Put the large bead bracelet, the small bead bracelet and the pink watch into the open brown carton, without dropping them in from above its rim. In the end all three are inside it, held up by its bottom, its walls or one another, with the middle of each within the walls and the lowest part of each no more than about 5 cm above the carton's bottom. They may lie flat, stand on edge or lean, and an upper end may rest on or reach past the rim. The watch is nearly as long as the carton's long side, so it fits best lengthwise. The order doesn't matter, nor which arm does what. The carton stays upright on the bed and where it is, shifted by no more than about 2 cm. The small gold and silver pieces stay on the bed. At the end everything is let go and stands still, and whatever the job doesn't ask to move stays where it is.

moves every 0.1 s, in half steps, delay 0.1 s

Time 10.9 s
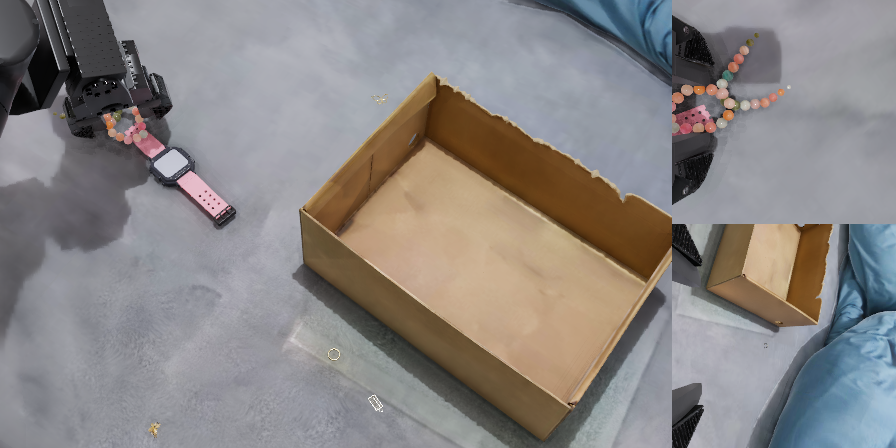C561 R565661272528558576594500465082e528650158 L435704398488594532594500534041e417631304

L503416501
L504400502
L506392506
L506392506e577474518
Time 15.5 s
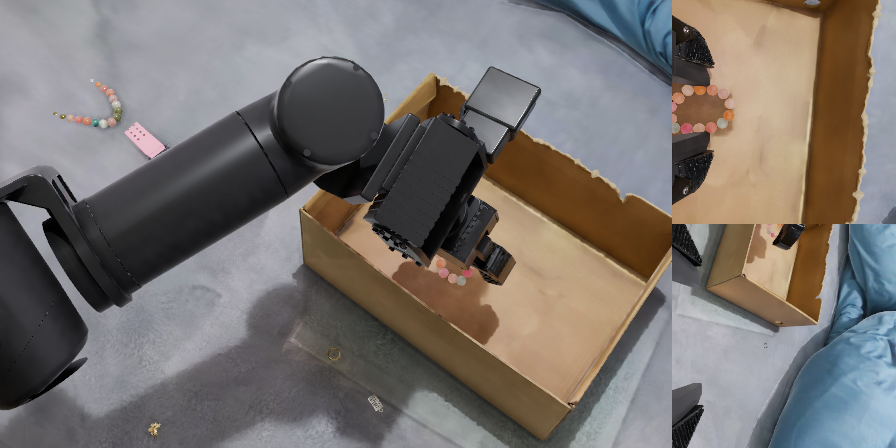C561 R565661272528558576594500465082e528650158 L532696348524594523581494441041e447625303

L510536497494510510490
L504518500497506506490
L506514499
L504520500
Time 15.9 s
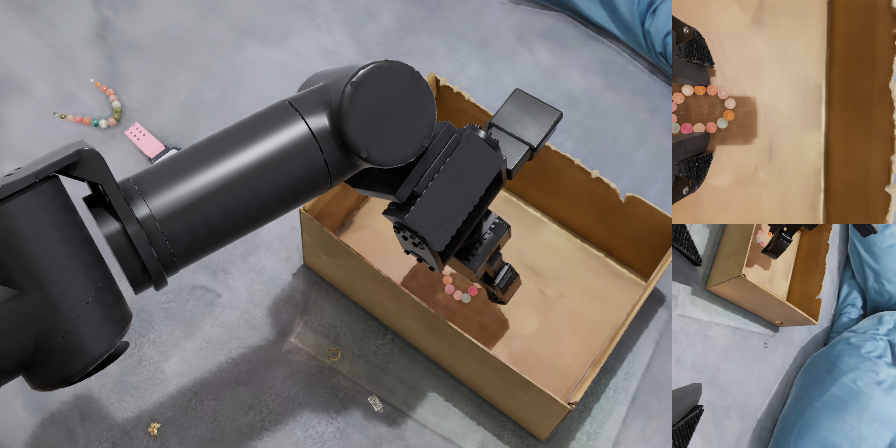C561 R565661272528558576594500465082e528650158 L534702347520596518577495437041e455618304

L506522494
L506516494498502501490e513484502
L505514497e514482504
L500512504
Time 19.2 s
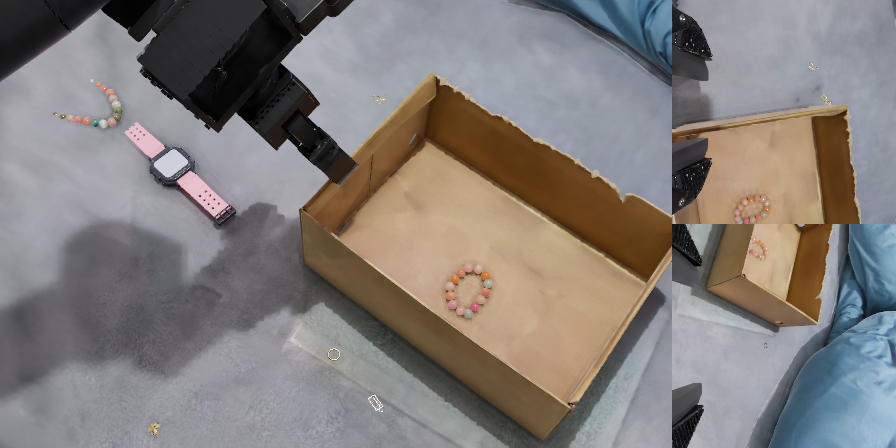C561 R565661272528558576594500465082e528650158 L491672368528593525568500426051e411608317

L437506531504502500500
L434510530503502501495e448472497
L433512529501502502500e451468498
L432512534502504503500
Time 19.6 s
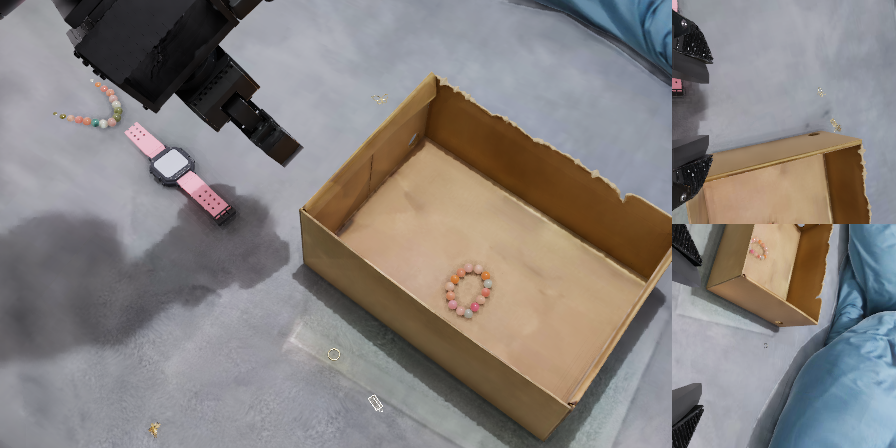C561 R565661272528558576594500465082e528650158 L480674373529592525566500425047e403605316

L437514531
L437514531501502502495
L439516530501502502495
L439518530499502503494
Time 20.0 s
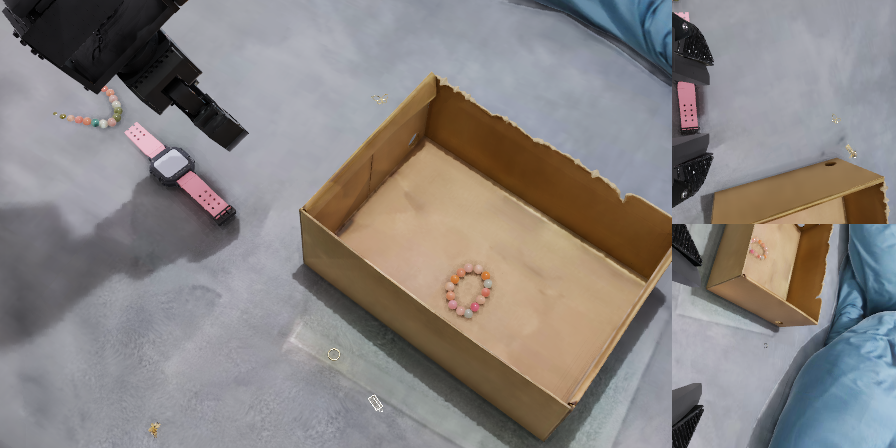C561 R565661272528558576594500465082e528650158 L467677379528593525564501423044e396602315

L438522528499504503500
L437522531
L436524529499502503500
L436526529498502501495
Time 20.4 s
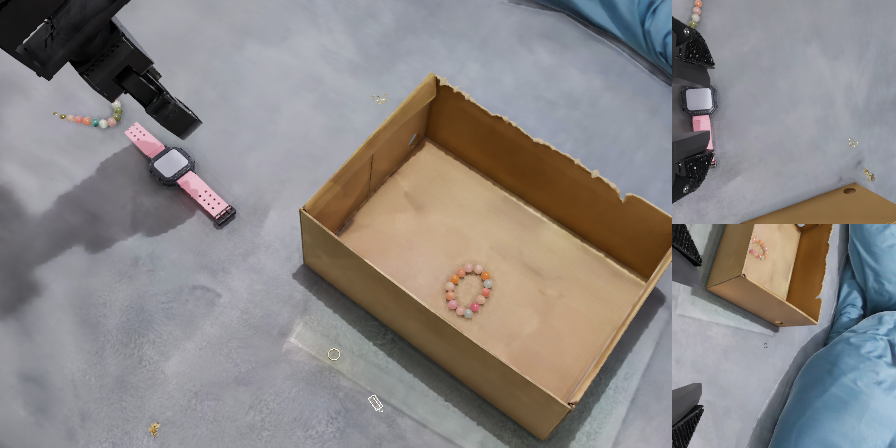C561 R565661272528558576594500465082e528650158 L455681385528593523562501422039e391600314

L439526530498502501495
L436526529499502503490
L439524530501502502492
L441524526499502503495
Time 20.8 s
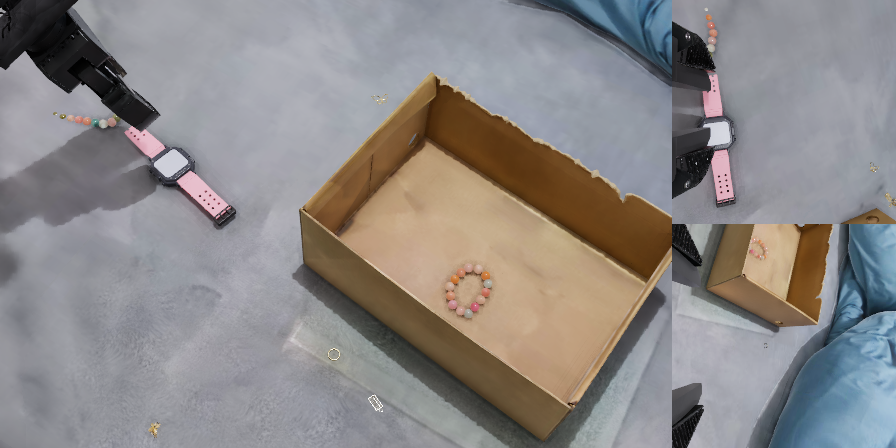C561 R565661272528558576594500465082e528650158 L443686391528593521560500420032e389599314

L450522522
L464516518
L483508510
L486508508500502500500
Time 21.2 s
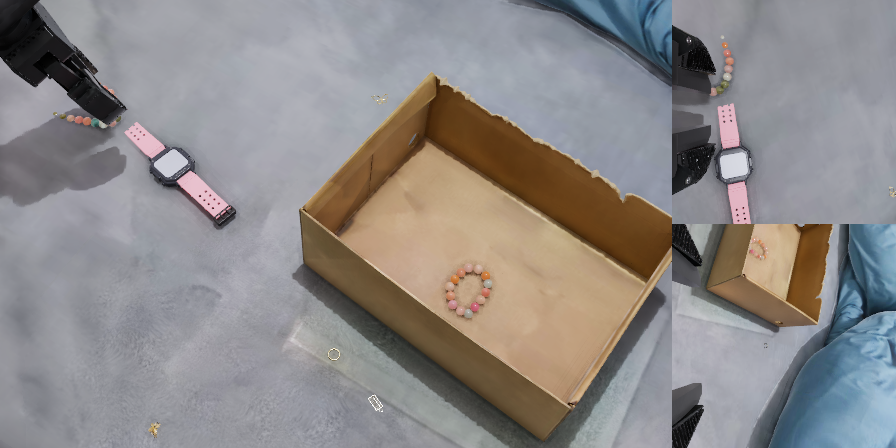C561 R565661272528558576594500465082e528650158 L434690395527594521560500420029e389599313

L486508508
L482508508
L485506506
L487506505
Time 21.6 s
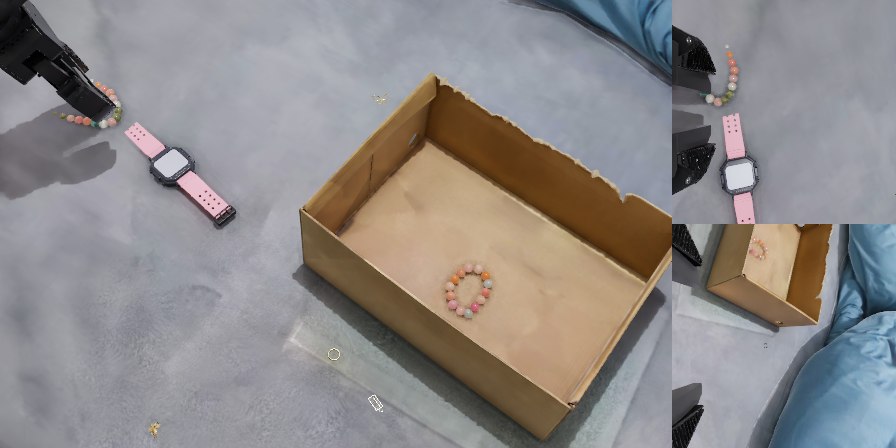C561 R565661272528558576594500465082e528650158 L431691397528594521559500419029e390600313

L490508506
L490508506498502501500
L490508503
L493504504
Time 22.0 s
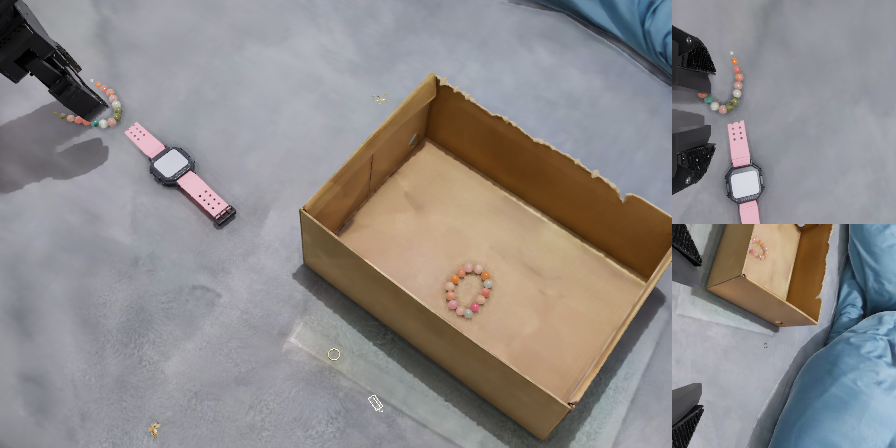C561 R565661272528558576594500465082e528650158 L428693398527594520559500419029e390600314

hold
hold
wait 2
L505518501
L509536504
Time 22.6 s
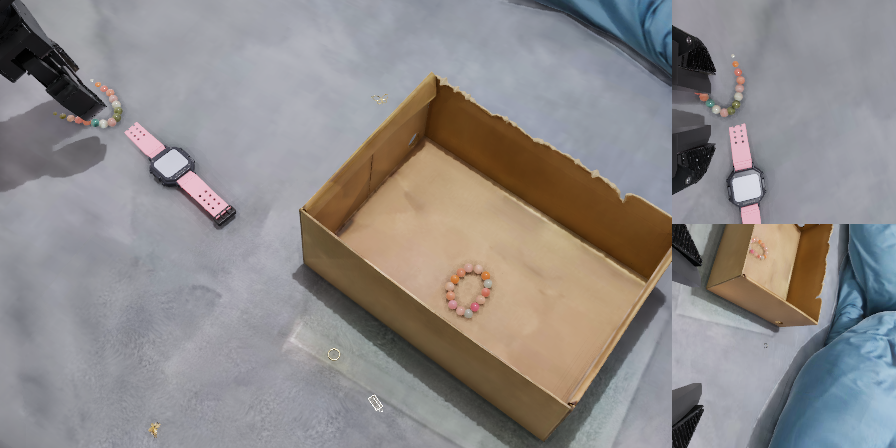C561 R565661272528558576594500465082e528650158 L428693399527594520559500419029e391601314

L512550500
L509554500500498500500
L505546501
L503536501
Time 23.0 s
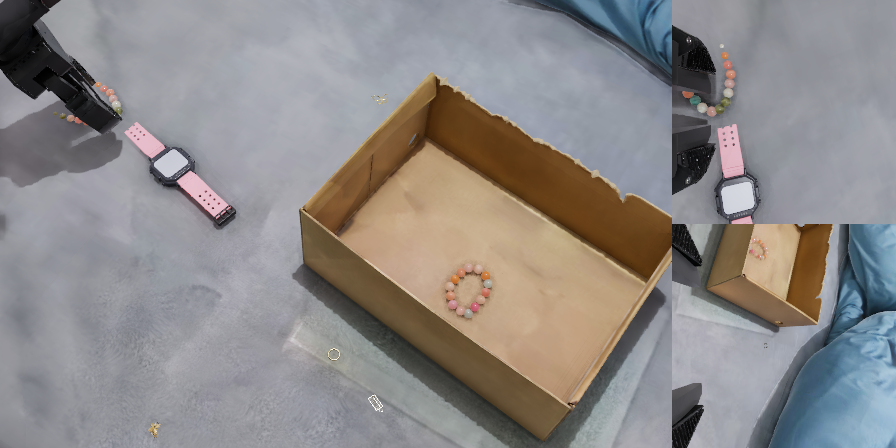C561 R565661272528558576594500465082e528650158 L430702400528594521559500419029e396605315

L503528501
L502528499
L501518497498500501471
L500508496498500501471
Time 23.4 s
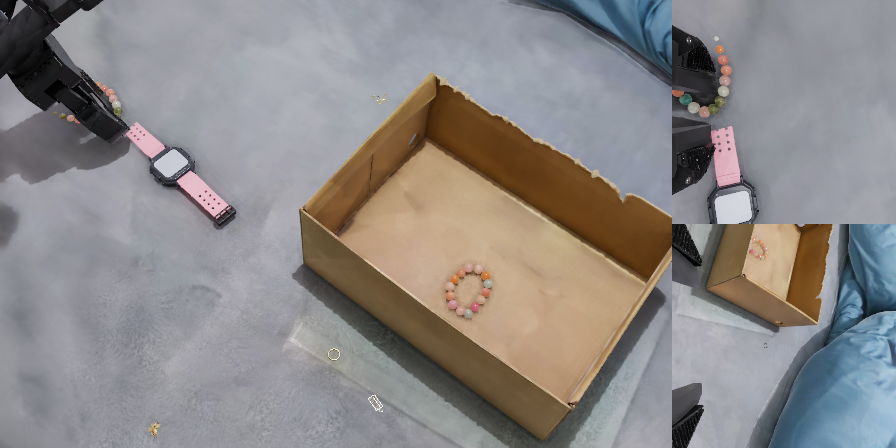C561 R565661272528558576594500465082e528650158 L431707400528594521559500419025e401607315

L497504499500500500481
L497502499500500500491
L499502498500500500491
L499502498500500500491
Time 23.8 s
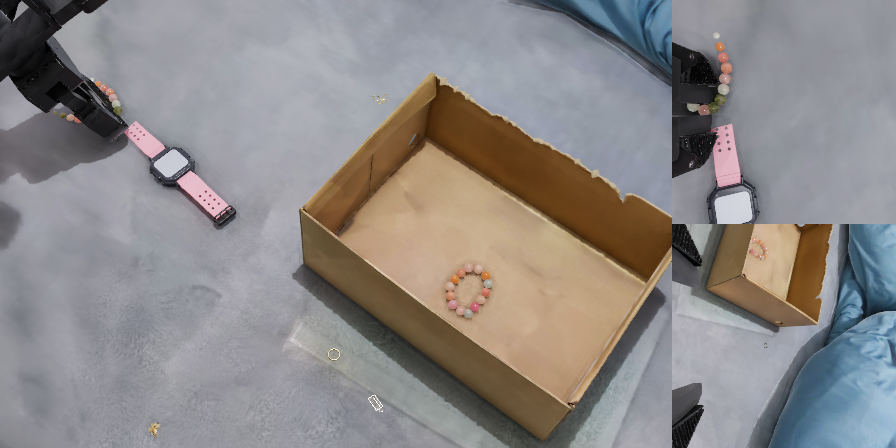C561 R565661272528558576594500465082e528650158 L431708400528594520559500419010e401608315

L499482498
L501462497
L521442493499498498491
L544434484
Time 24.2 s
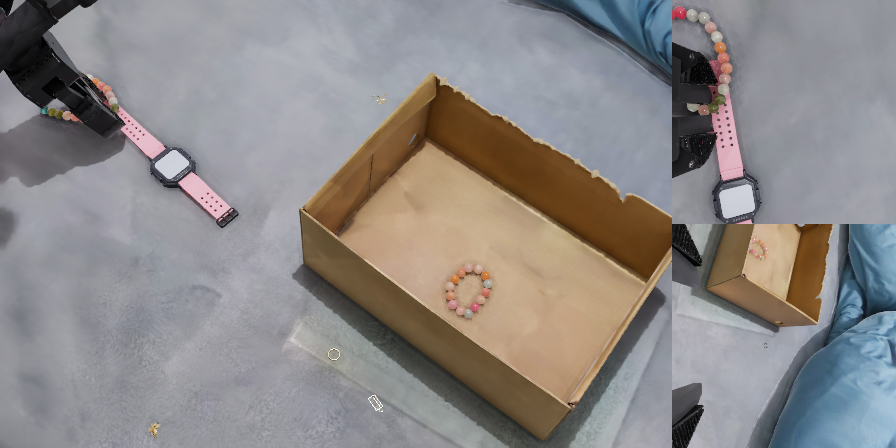C561 R565661272528558576594500465082e528650158 L431703399527594520559500419010e398605315

L565426477500496496491
L570424474
L574422472500498496491
L573422470498496497491
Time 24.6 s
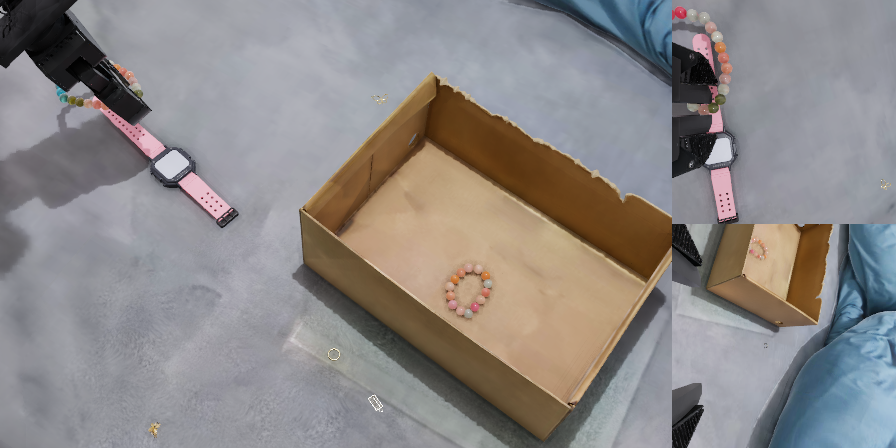C561 R565661272528558576594500465082e528650158 L443690393528594519561498421010e394600315

L573420470e513494506
L575420471501498497491e521498509
L550454483
L517486493
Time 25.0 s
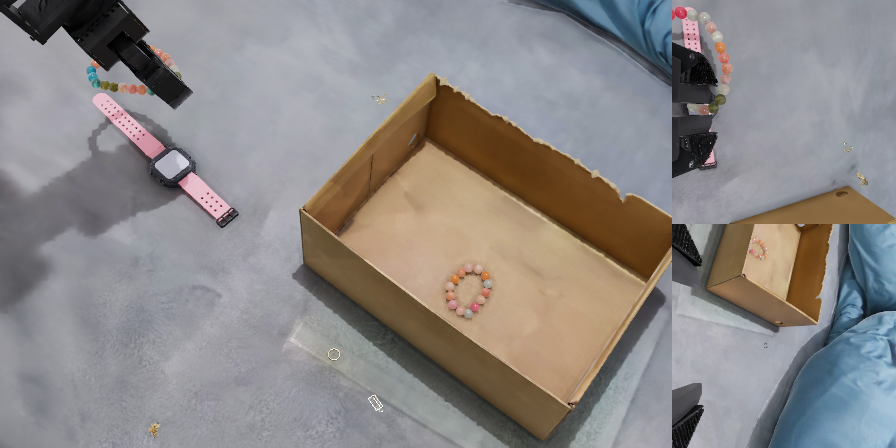C561 R565661272528558576594500465082e528650158 L457675388528594519563497423010e396598317

hold
hold
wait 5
L522496490501498497491
L544490480500496496491
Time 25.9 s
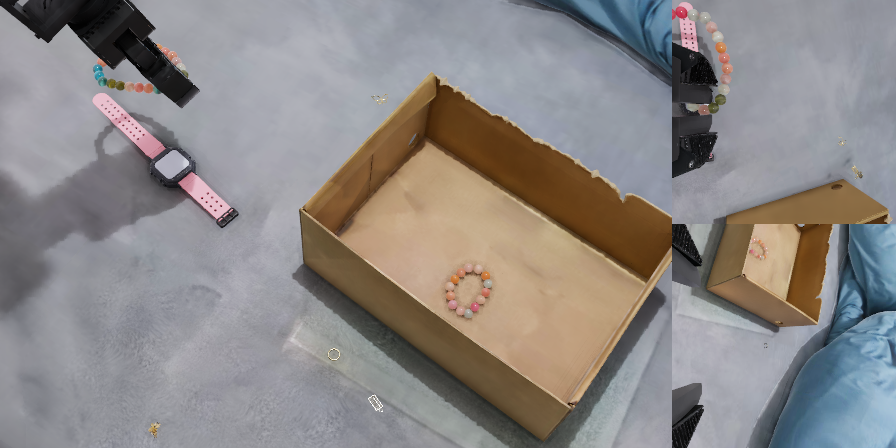C561 R565661272528558576594500465082e528650158 L458674387529594520564497423010e397599317

L566486470501496493491
L570486469502496492491
L568488466501496493491
L566488467501496493491e515508503
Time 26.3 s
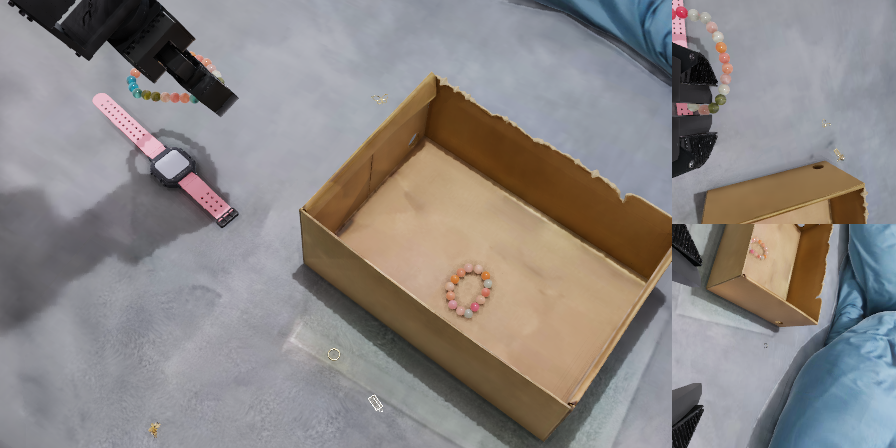C561 R565661272528558576594500465082e528650158 L470671382531592523567496426010e400602317

L571486467501496493491e513502502
L564486471501496495491
L568484470503498494491
L567486469503496494491
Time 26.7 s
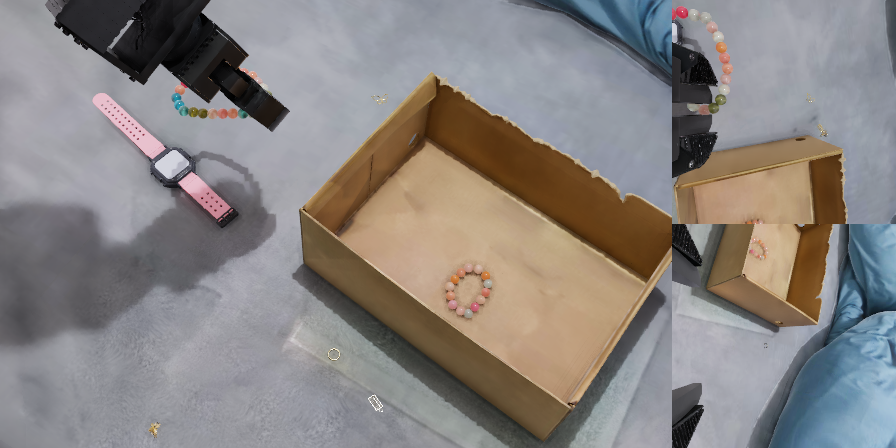C561 R565661272528558576594500465082e528650158 L483669376534591525569494428010e403605317

L568488466501496493491
L568488466501496493491
L569486468502496492491
L568486466502496492491e522510499
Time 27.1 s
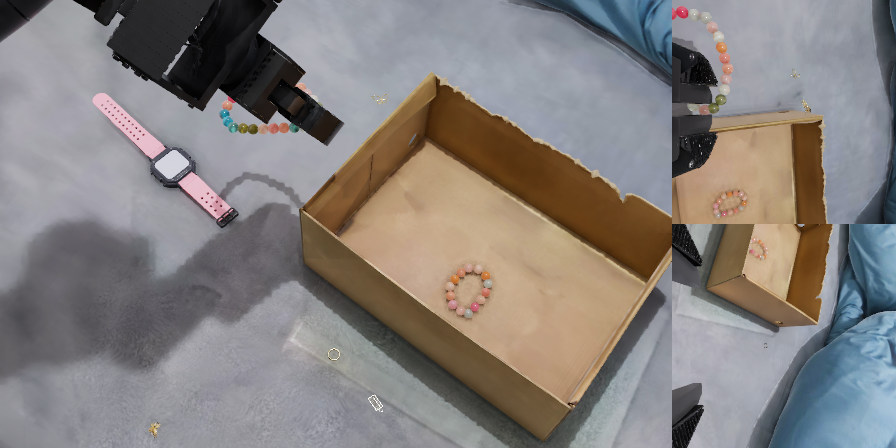C561 R565661272528558576594500465082e528650158 L496666369537589528571493430010e408609316

L566486467501496495491e525510500
L566488467501496495491
L571486467502496492491
L565492465501496495491
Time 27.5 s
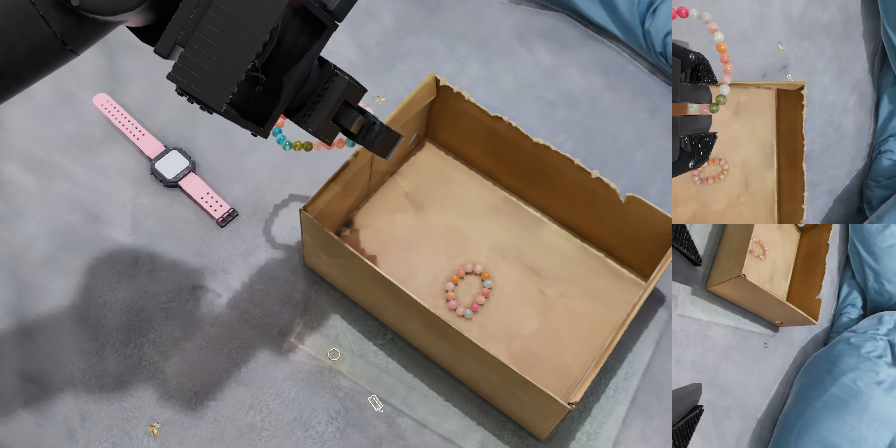C561 R565661272528558576594500465082e528650158 L509663363540586531574490433010e414612316

L565502465501496495492
L567510464502494492492
L559530466499496498492
L553546468493498504492
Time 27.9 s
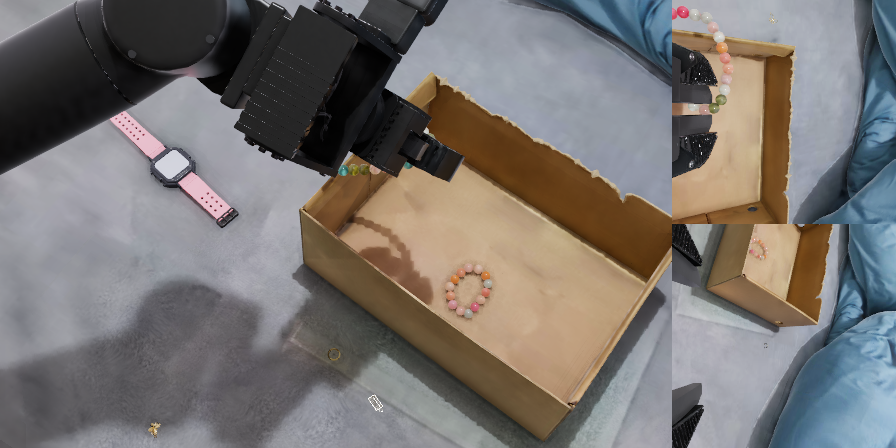C561 R565661272528558576594500465082e528650158 L522663357542584534576488436010e421616314

L537558481491498508492
L525564491490500510492
L511568496489500513492e550506490
L507568496491500512492e546506488
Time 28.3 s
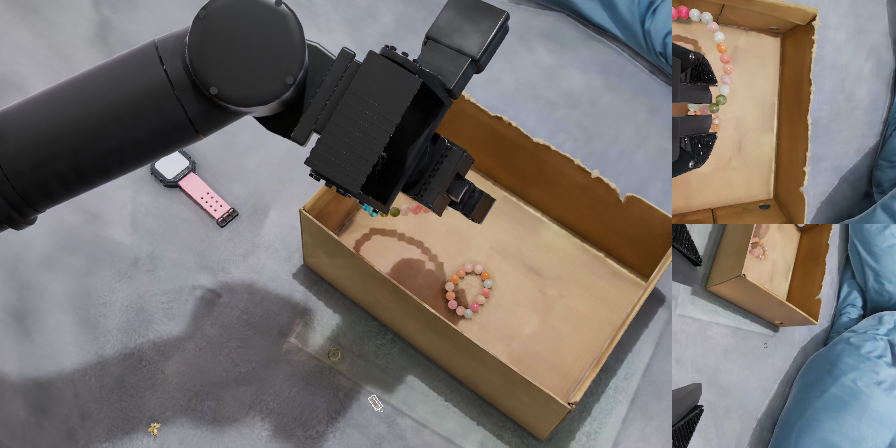C561 R565661272528558576594500465082e528650158 L529676353536589528577488438010e430618313

L505568497489500509492
L499572498490500510492
L499564503493500511492
L503552501493500508492
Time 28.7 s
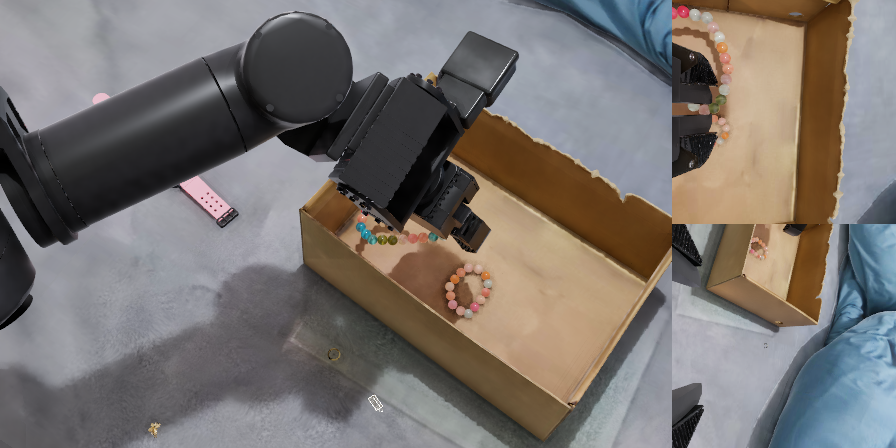C561 R565661272528558576594500465082e528650158 L529690352530593521578489438010e439618311

L503540501494500506492
L501522502
L501518502
L501520502
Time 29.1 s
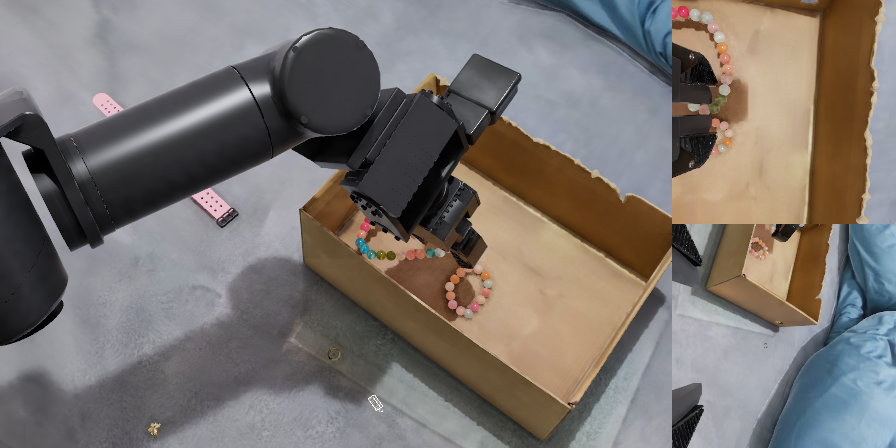C561 R565661272528558576594500465082e528650158 L529698352526595518578490439010e444617310

L501522502
L500520500
L501516497
L502516499499500503492
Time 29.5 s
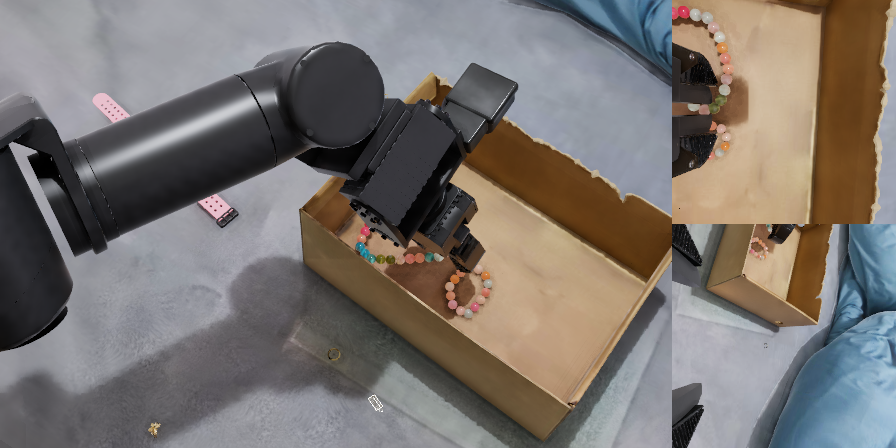C561 R565661272528558576594500465082e528650158 L529702353526595518578490439009e446617309

L502516499
L503512501
L502506503
L501502502500500500518
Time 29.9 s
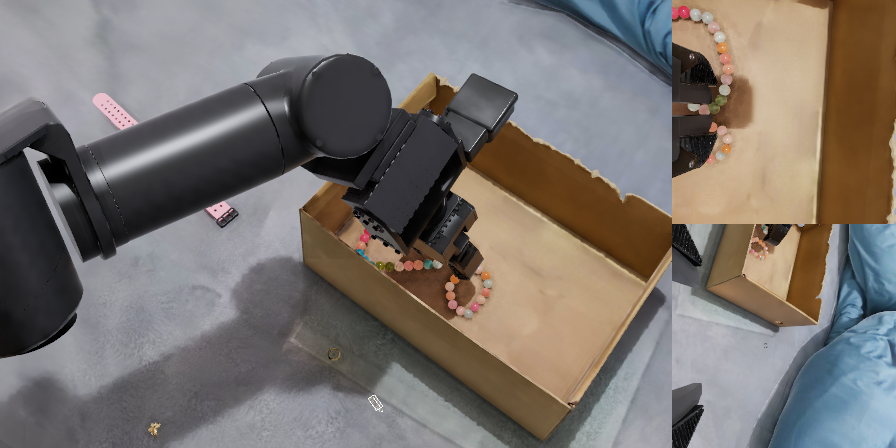C561 R565661272528558576594500465082e528650158 L529705352525595517579490439009e447617308

L503498501500500500518
L504496502502500499514
L503496501502500499506
Le499492505
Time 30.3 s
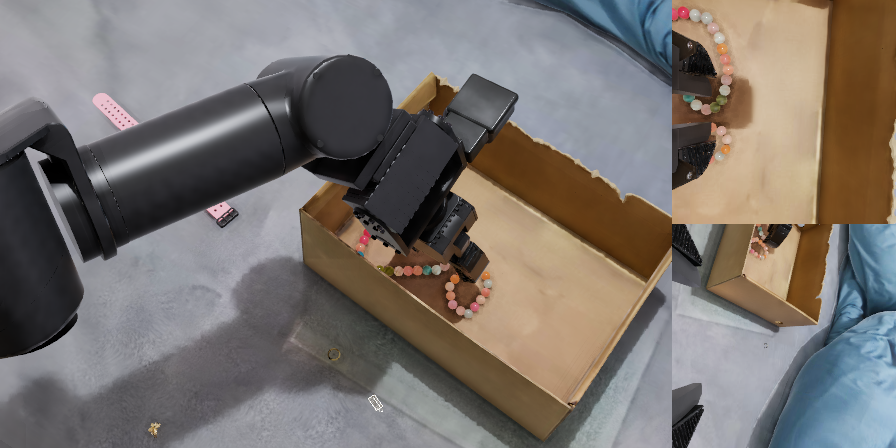C561 R565661272528558576594500465082e528650158 L529705352525595518579490439024e447617309

Le500490504
L500500504
L504498502
L502498503
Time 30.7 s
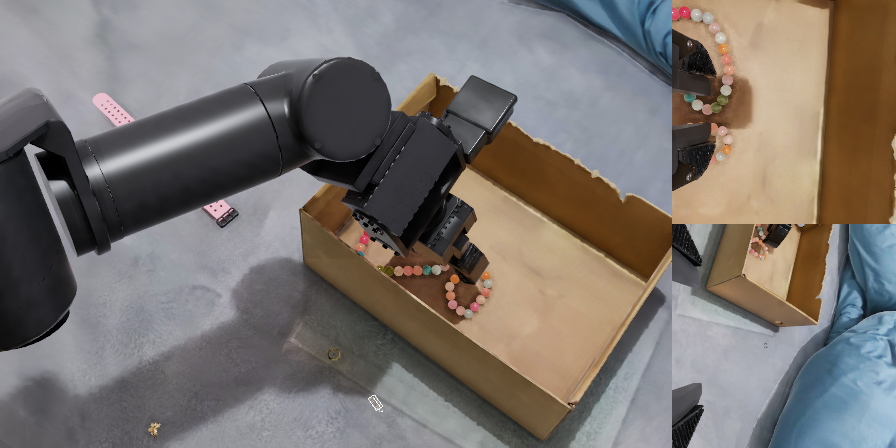C561 R565661272528558576594500465082e528650158 L529705352525595518579490439025e446617309

L502498503
L504498502
hold
hold
hold
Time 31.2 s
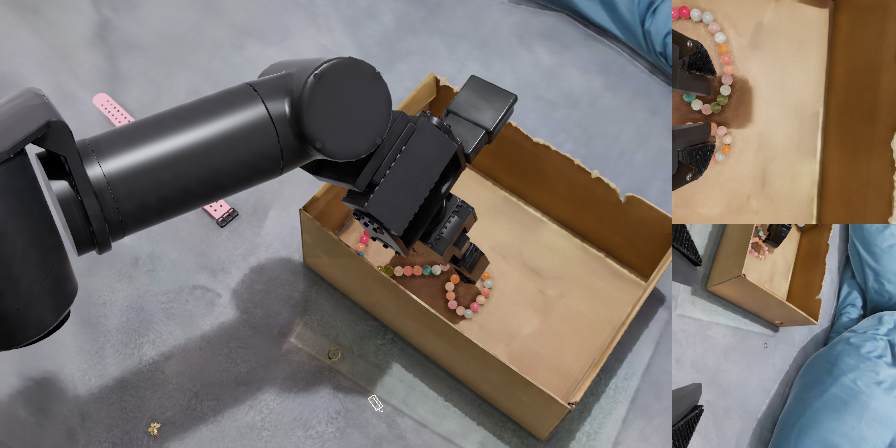C561 R565661272528558576594500465082e528650158 L529705352525595518579490439025e446616309

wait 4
L490476503500502500500
L483452507
L477434513500518504500
L477428513502534508500
L477422520503536510500
